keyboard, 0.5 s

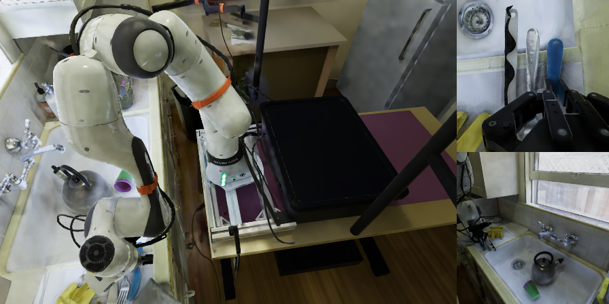R -295 863 276, -8 96 26, 99 6 9, 15. Camera 1058, 0 76 65, 100 0 0

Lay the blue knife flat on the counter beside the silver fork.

> x12
